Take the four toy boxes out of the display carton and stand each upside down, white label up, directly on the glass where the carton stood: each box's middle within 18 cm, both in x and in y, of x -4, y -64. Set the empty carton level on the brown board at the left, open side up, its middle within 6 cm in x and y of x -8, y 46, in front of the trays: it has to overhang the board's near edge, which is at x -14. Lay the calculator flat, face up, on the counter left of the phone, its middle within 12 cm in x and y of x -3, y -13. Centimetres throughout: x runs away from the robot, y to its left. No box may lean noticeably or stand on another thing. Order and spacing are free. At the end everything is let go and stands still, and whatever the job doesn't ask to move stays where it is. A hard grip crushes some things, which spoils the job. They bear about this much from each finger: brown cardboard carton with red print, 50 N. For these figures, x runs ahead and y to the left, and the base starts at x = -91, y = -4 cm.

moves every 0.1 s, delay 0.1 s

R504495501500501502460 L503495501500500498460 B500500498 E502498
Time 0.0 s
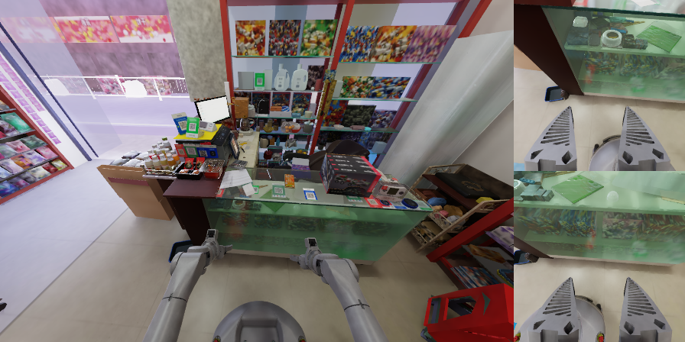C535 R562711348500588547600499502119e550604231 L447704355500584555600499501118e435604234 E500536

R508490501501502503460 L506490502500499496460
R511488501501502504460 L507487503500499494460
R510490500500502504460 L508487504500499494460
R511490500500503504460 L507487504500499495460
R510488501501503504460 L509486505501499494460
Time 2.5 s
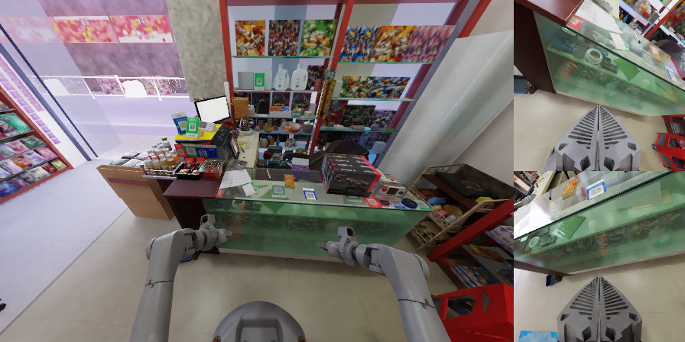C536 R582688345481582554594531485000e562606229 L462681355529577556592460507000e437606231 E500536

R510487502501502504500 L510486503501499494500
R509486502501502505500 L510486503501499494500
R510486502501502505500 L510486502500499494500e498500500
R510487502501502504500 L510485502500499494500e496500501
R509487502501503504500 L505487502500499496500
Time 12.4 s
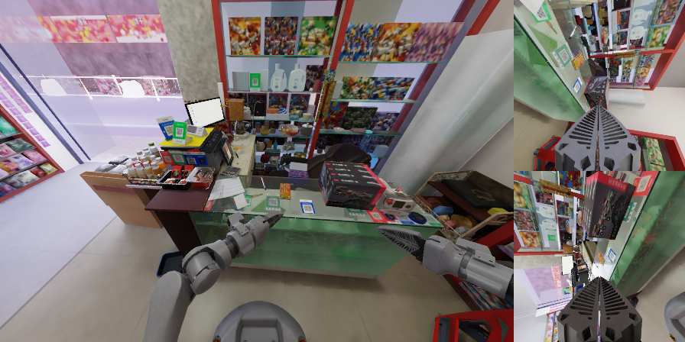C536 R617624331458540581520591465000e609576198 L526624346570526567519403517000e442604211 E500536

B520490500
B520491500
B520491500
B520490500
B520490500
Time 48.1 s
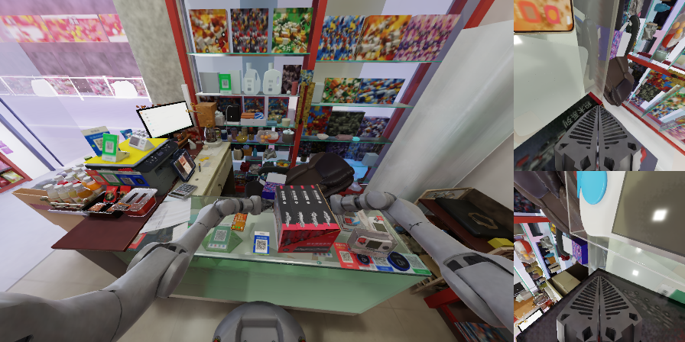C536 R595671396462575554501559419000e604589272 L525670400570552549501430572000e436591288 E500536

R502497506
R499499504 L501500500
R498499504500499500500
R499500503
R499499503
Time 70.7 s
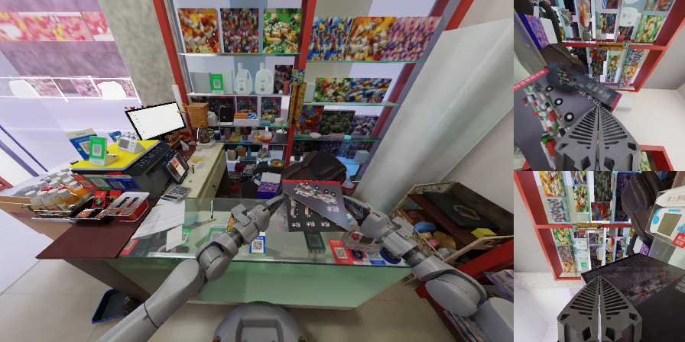C536 R593613361464502593502600498000e592596206 L529614358569504573500400505000e408597239 E500536

R488502495499497500500 L508500493 B500500526
R487502495499496500500 L507500493 B500500529
R487502495499496500500 L507500493 B500500529
R487502495499497500500 L507500493 B500500527
R487502495499497500500 L507499493 B500500526
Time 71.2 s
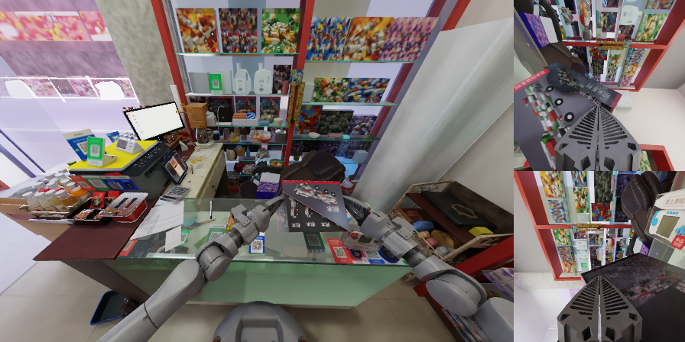C536 R592613361464503593502600498000e593596206 L528615358568504573500400506000e408597239 E500536

R487502495500497500500 L507498494 B500500525
R488502495500497500500 L507498494 B500500526
R488502495499497500500 L507499494 B500500527
R487503495499497501500 L507499494 B500500530
R487502495499496501500 L507499494 B500500532
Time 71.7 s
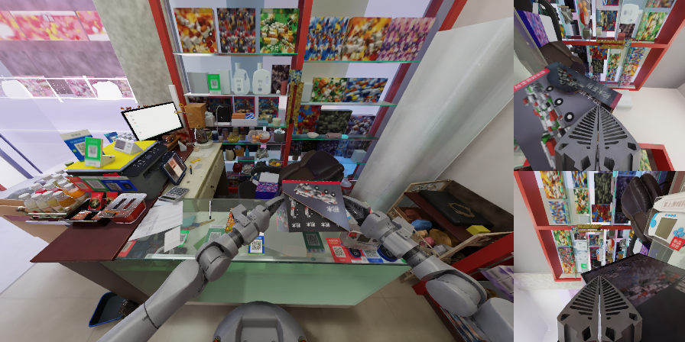C536 R593613361464503593502600498000e592596207 L529615358568504573500400506000e408597238 E500536

R488502495500496500500 L507499494 B500500533
R487502495500497500500 L507499494 B500500533
R487502496499497500500 L507499494 B500500529
R487502496499497500500 L507498494 B500500520
R487503495499497500500 L507498494 B500500510
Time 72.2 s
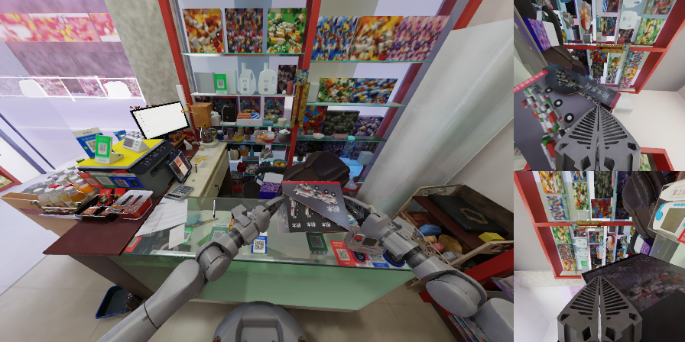C536 R592613362463502593501600498000e592596206 L528615358568504573500400506000e408597239 E500536

R487503495499497500500 L507498494
R487502495499496500500 L507498494
R487502495499496500500 L507499494 B500500507
R487503495500497500500 L507499494 B500500511
R487502495500497500500 L507499494 B500500514
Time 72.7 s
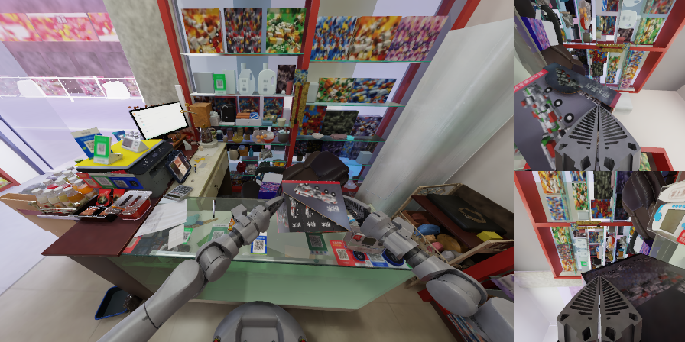C536 R593613361464502593502600498000e593596206 L529615358569504573500400506000e408597239 E500536

R487502495499497500500 L507499494 B500500517
R487502496499497500500 L507499494 B500500521
R487502496499497500500 L507500494 B500500523
R487502495499497500500 L507499494 B500500525
R487502495499496500500 L507499494 B500500526
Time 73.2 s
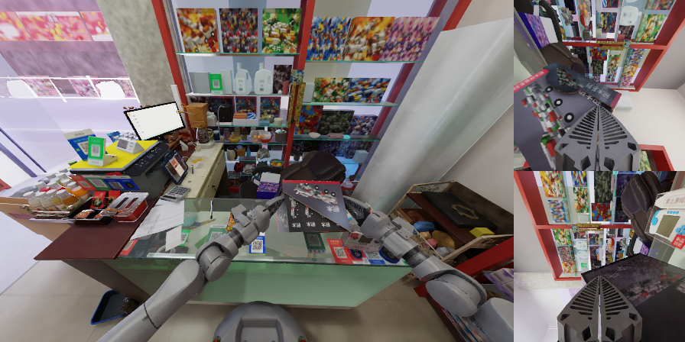C536 R593613361464503593502600498000e592596206 L529615358568504573500400506000e408597239 E500536

R487502495500496500500 L507499494 B500500528
R487502495500497500500 L507499494 B500500529
R487502495499497500500 L507499494 B500500531
R487502496499497500500 L507499494 B500500532
R487502495499497500500 L507499494 B500500534
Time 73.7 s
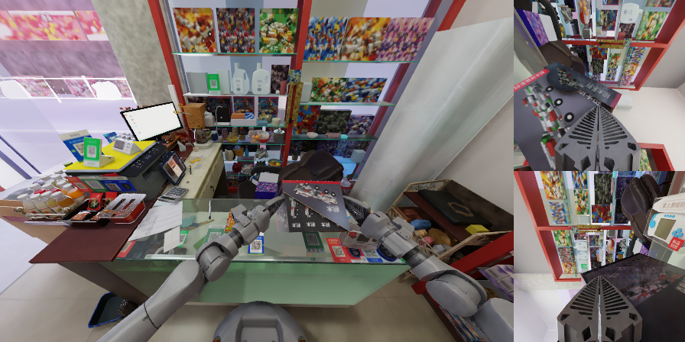C536 R593613361464502593502600498000e592596206 L529615358569504573500400506000e408597239 E500536

R487502495500496500500 L507500494 B500500537
R487502495500496500500 L507500494 B500500540
R487502496499497500500 L507499494 B500500544
R487502496499497500500 L507500494 B500500546
R487502496499497500500 L507499494 B500500543
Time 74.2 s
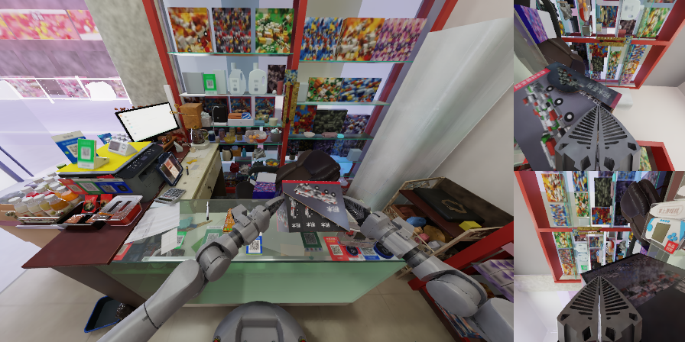C536 R592613362463502593502600498000e592596207 L528615358568504573500400506000e408597239 E500536

R487502495499497500500 L507498494 B500500537
R487502495500497500500 L507498494 B500500534
R487502495500496501500 L507498494 B500500534
R487502495499496501500 L507498494 B500500536
R487502496499497500500 L507499494 B500500540
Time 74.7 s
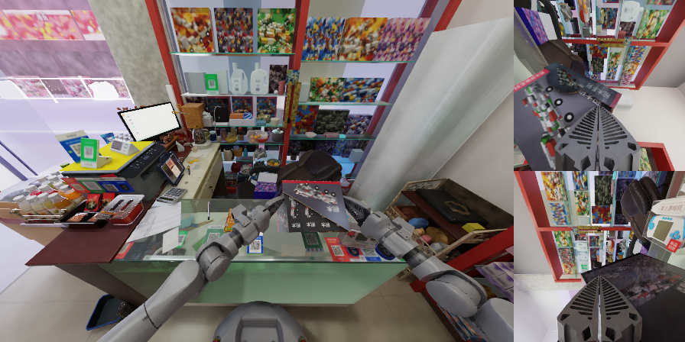C536 R593613361464502593502600498000e592596206 L529615358568504573500400506000e408597239 E500536

R487502496499497500500 L507499494 B500500541
R487502495500497500500 L507499494 B500500540
R487502495500497500500 L507499494 B500500539
R487502495499497500500 L507498494 B500500538
R487502495499497500500 L507498494 B500500538
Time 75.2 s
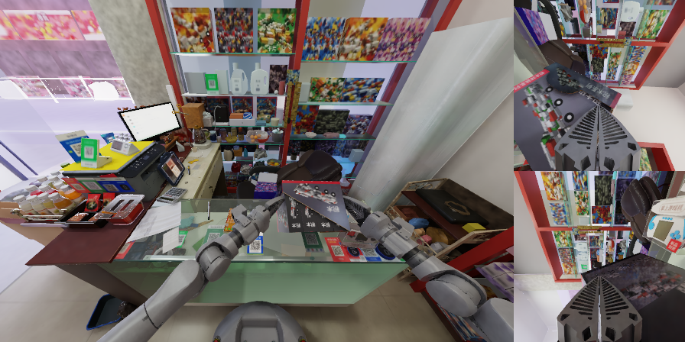C536 R592613361464502593502600498000e592596207 L529615358568504573500400506000e408597239 E500536

R487502495499497500500 L507498494 B500500536
R487502495499496500500 L507498494 B500500534
R487502495499496500500 L507498494 B500500534
R487502495500497500500 L507498494 B500500536
R487502495500497500500 L507499494 B500500538
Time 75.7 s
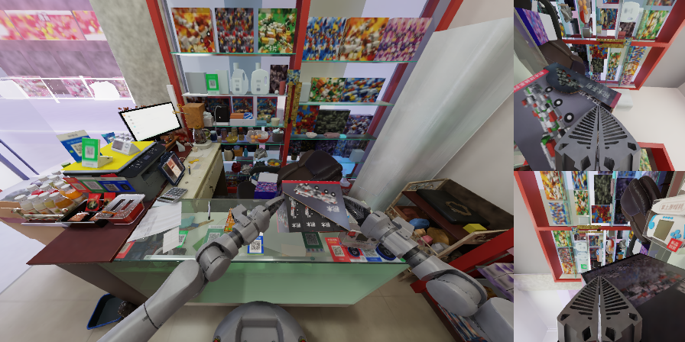C536 R593613361464503593502600498000e592596206 L529615358569504573500400506000e408597239 E500536

R487502495499497501500 L507499494 B500500540
R487502496499496501500 L507499494 B500500544
R487502496499496500500 L507499494 B500500547
R487502496500497500500 L507499494 B500500550
R487502495500497500500 L507500494 B500500553
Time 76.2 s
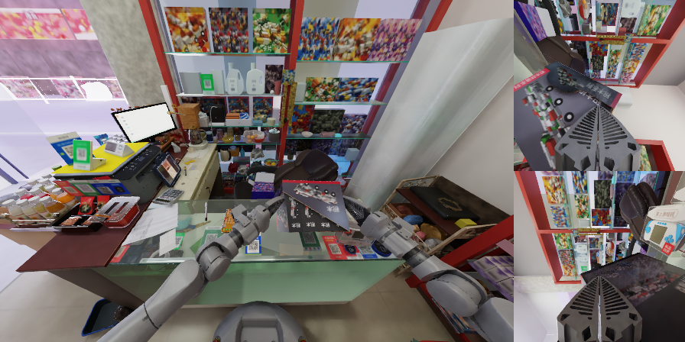C536 R593613361464503593502600498000e592596206 L529615358569504573500400506000e408597239 E500536

R487502495499497500500 L507499494 B500500557
R487502496499497500500 L507499494 B500500560
R487501496499497500500 L507499494 B500500564
R487501495500497500500 L507499494 B500500567
R489501495500497500500 L506499494 B500500571
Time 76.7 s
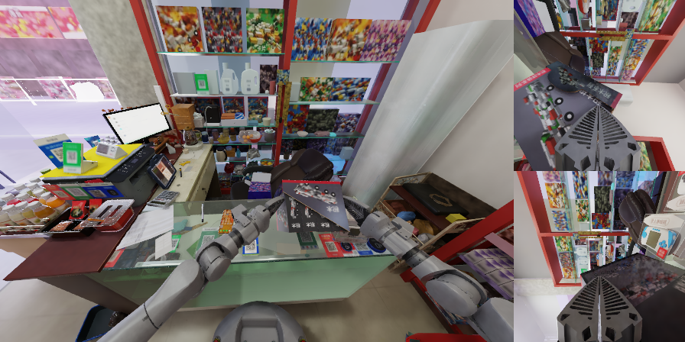C536 R593613361464503593502600498000e592596207 L529615358569504573500400506000e408597239 E500536

R491502495500496500500 L504499495 B500500574
R486502498499495501500 L500499496 B500500577
R482501502499495500500 L496499497500500500500 B500500578
R480501503500495500500 L494499498 B500500576
R480502503500496500500 L494498499501499500500 B500500569
